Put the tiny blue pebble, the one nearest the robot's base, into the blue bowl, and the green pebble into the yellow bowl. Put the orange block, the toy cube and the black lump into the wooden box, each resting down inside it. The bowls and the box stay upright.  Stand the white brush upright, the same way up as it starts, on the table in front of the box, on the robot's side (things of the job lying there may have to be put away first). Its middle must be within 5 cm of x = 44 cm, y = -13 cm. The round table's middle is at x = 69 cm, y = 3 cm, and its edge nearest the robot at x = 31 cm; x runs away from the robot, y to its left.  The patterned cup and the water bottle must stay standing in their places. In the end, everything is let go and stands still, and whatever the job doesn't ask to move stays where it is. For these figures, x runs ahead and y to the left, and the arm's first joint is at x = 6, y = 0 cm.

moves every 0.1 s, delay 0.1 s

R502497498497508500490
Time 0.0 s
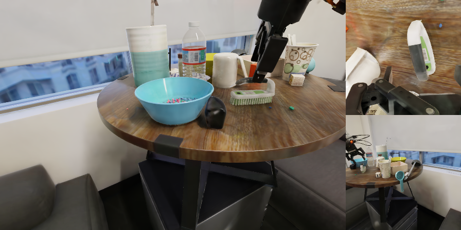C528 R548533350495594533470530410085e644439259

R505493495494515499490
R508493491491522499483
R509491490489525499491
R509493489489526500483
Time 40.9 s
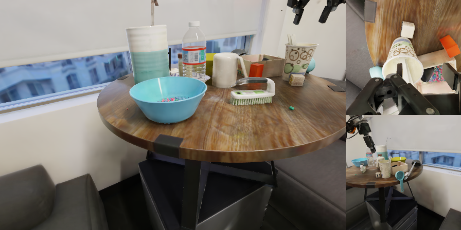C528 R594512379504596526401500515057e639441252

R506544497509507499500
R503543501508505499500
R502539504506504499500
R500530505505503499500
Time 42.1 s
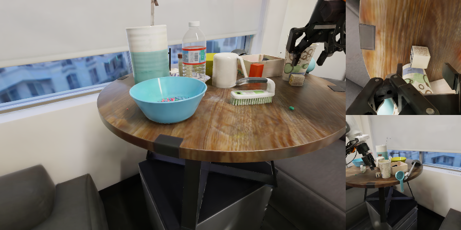C528 R597536376507595531402500521057e638441250

R497510509503502500500
R497508509503502500500
R496505509503501500500
R496503509503501499500
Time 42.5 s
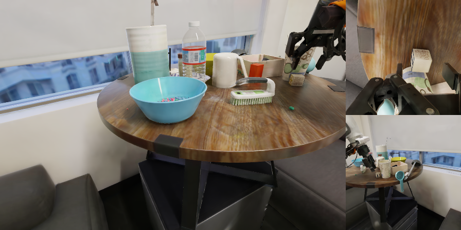C528 R597538376506595531402500521057e637441250

R496501509503501499500
R496501509503501499500
R496500509503501500500
R497501507
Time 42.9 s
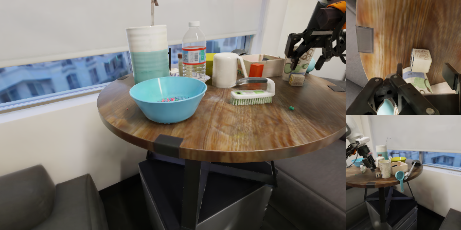C528 R596539377507594533402500521057e637441251

R498500505
R499500503
R499499502
R499498501
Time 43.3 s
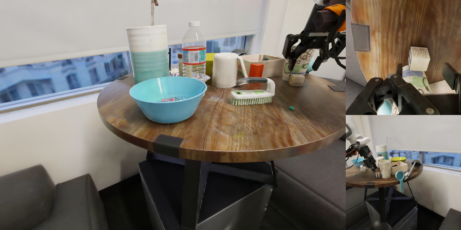C528 R596539378507594534402500522057e636440252

R499498501
R500498501
hold
hold
hold
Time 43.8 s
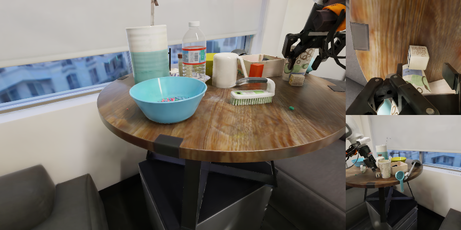C528 R596539378507594534402499522057e636440252

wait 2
R501506501499504499500
R502511503499508499500
R502515504499508499500
R501515505500506500500
R500514505500504500500
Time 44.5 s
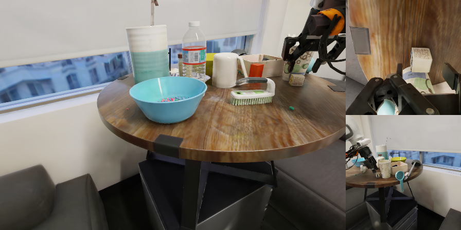C528 R597542379510594533404500528057e634440254

R500510505
R499509504
R499509503
R499509503
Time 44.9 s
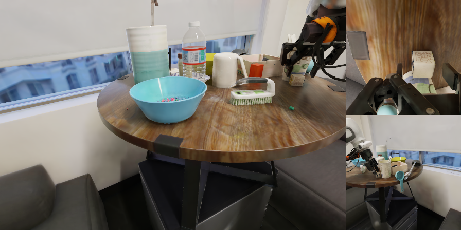C528 R597545380511594532405501530057e632439257

R499508502
R499506501
R499504500
R499503500
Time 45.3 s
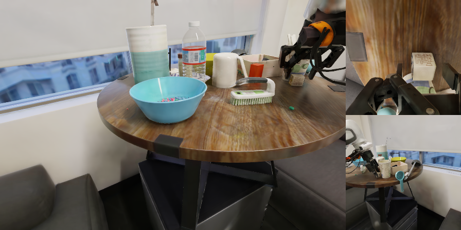C528 R597547380511594532405501530057e631438259

R499502499501500501460
R500502499501500501460
R501502498501500500460
R501501498500500500460
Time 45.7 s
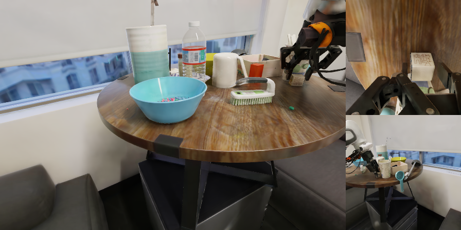C528 R596547381510594532405500530035e631438259

R501500498500500500466
R501500498500500500470
R501500498500500500470
R501500498500500500470
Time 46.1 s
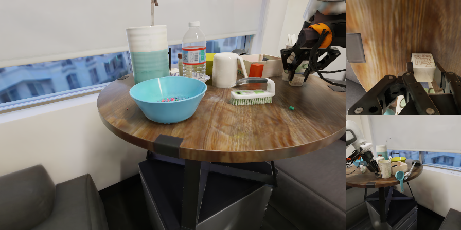C528 R596547381510594533405500530030e631438259

hold
hold
hold
hold
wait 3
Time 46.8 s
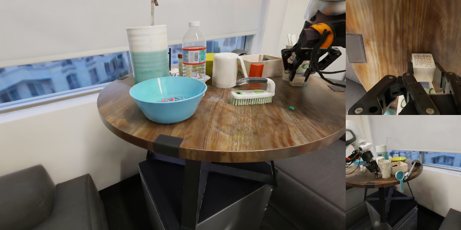C528 R597547380511594533405500530030e631438259

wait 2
R497492495
R495484490
R492472484
R489462478
R490453480
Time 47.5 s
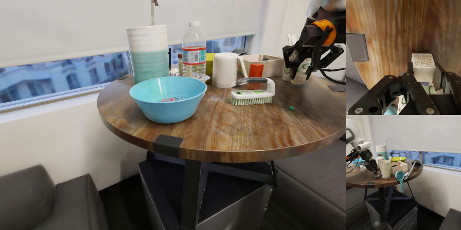C528 R596544379511594533405500531030e632439255

R492447486
R494445491
R494445494
R493446496497497501490
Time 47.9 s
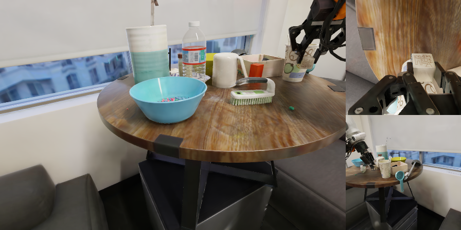C528 R596531375512593535405500532030e636443246

R492447497496496502490
R488449500494494502490
R484450501493492503490
R478453505493491503490
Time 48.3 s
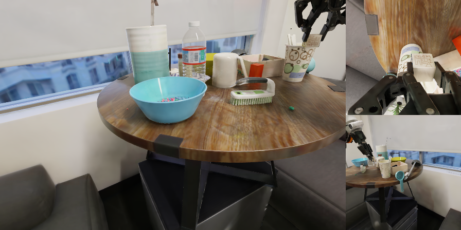C528 R595516375512593535405501530030e637444243

R472456508492491503490
R466461512492491502490
R462465516491491502490
R459469520491491502490
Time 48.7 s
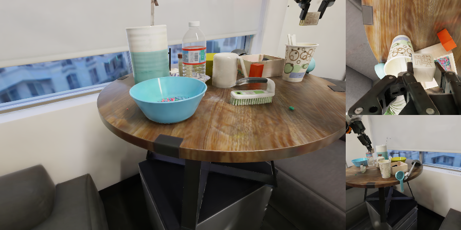C528 R589503376508594534403500524030e638443246

R457472523490491502490
R455475525490491501490
R454477528491491501490
R455480531491491501490
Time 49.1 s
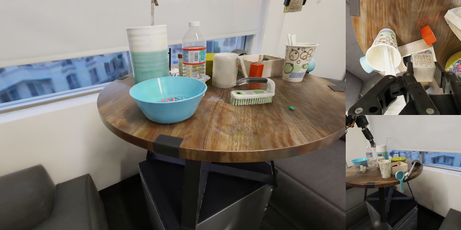C528 R579495382505595530401500517030e635439256

R457482534491491501490
R463485539491491501490
R467488543491491501490
R477493547491491501490
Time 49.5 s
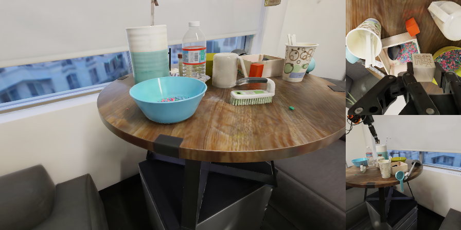C528 R570491390503596527400500510030e630437269

R486496550491491501490
R498501551491491501490
R506503550491491501490
R513507547492491501490
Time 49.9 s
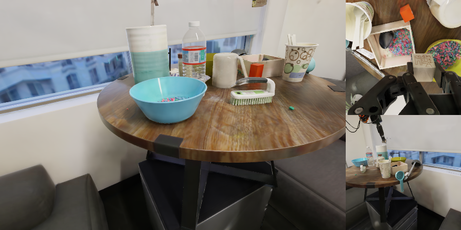C528 R568491403501597523400501503030e626436283

R517509544492491501490
R520512540493491501490
R521514537493491501490
R521518535493491500490
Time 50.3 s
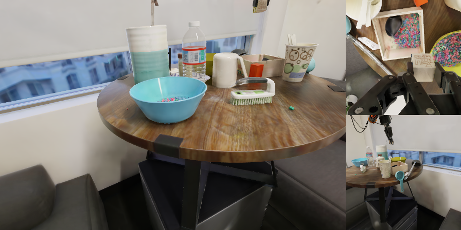C528 R576495417500598518400501495030e624438294

R521521533493491500490
R518527529493491501490
R515531526493491501490
R509537520494492501490
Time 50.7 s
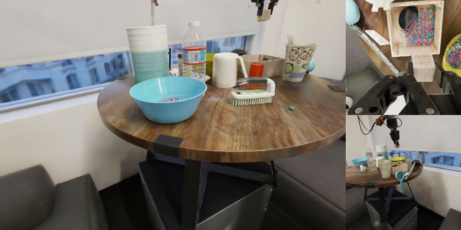C528 R584503424500599512401502488030e623440301

R503541517496493501490
R497544513498495502490
R495547509499496502490
R496548506499497502490
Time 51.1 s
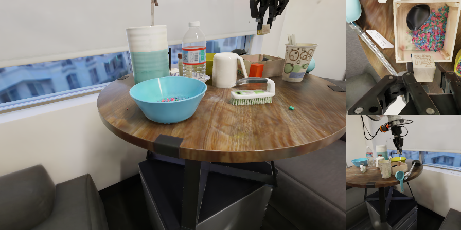C528 R585514427501600509401502484030e622441306

R497548505
R497546504
R498542504
R498534504
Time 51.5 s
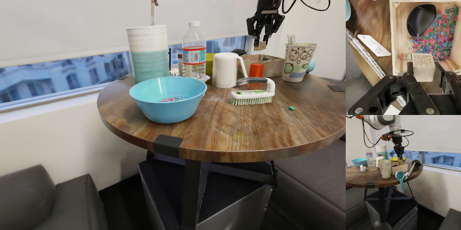C528 R585529427500600508402502483030e622442308

R498528505
R498523505
R498520505
R498518505
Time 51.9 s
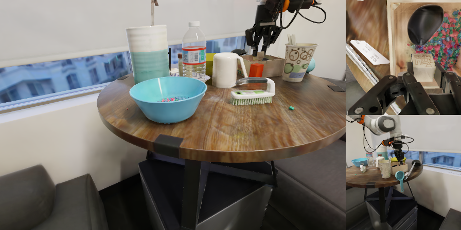C528 R585536427500600508402502483030e621443309

R498514505
R497513505
R497512506
R497512506
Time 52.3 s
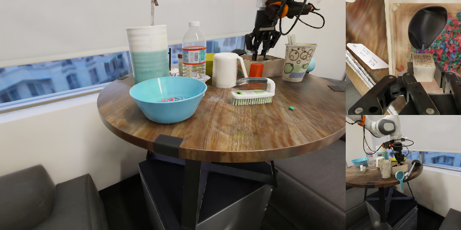C528 R585539427500600508402502482030e621443310

R498513506
R498512506
R498509505
R498506505
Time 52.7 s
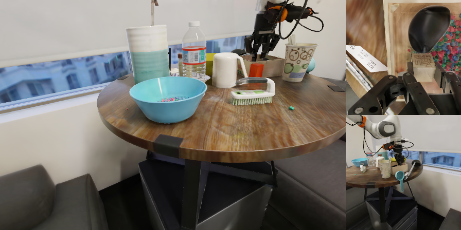C528 R585542427500600508402502482030e621443311

R498504506
R497503506
R497503506
R497503505
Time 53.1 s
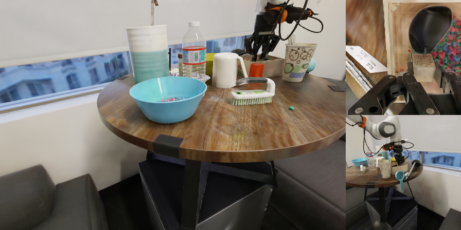C528 R585543427499600509402501482030e621444311

R497502504
R497501503
R497499503
R497499502
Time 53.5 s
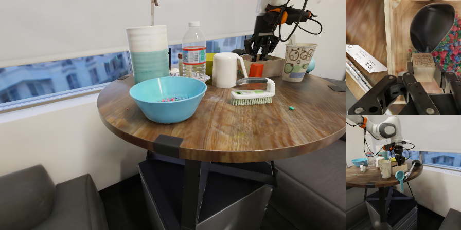C528 R585544427499600509402500481030e621444312

R499499501
R500500500
hold
hold
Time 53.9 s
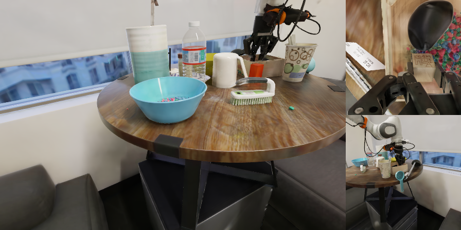C528 R584543428498600509402500481030e620444312

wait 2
R500499499500501500514
R500499499500501500511
R500499499500501500511
R500500499500501500510
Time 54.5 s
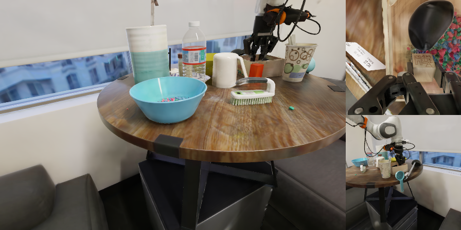C528 R584543428498600509402500481035e620444312

hold
hold
hold
hold
hold
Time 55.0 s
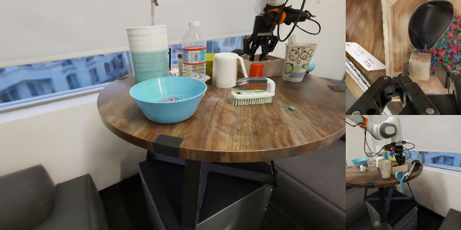C528 R584543428498600509402500481041e620444312

hold
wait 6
R500491499500499500500
R500482498
R495470494499497500500
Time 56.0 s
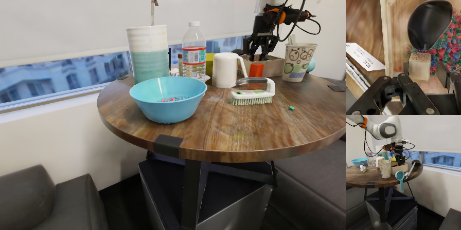C528 R584543428498600509402500482041e620444312

R490462488497495499500
R483463480497493499500
R478467474497492499500
R476477468497491499500
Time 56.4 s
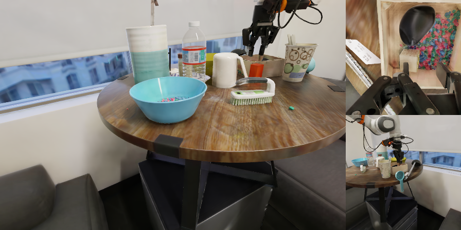C528 R581534425499600508402500479041e620443309

R476484464496491499500
R480490459496491499500
R484495456497491499500
R489499453497492500500
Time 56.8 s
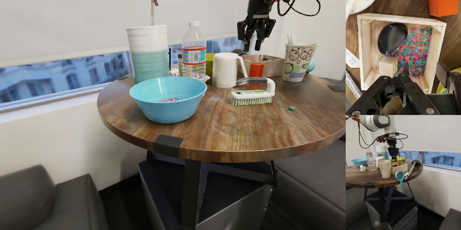C528 R572529415499600504404501472041e620441303

R494500454497492500500
R498500461498493500500
R502501466498494499500
R503501470498494499500
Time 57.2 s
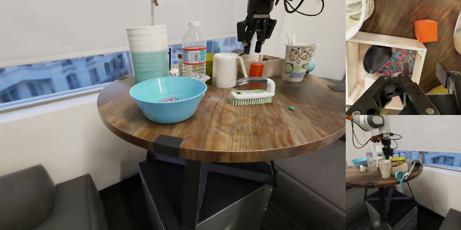C528 R569529404500600502406500467041e622439297

R503502473498495500500
R502502476499495500500
R502501481499496500500
R502501484499496500500
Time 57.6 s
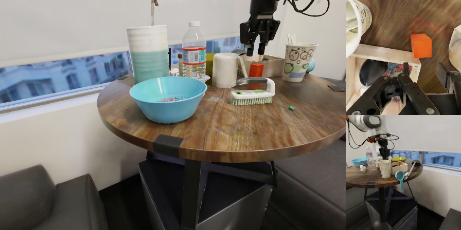C528 R569530399500600501406500465041e623438294

R502501486500496500500
R502502486500496500500
R502503486500496500500
R501502487500496501500
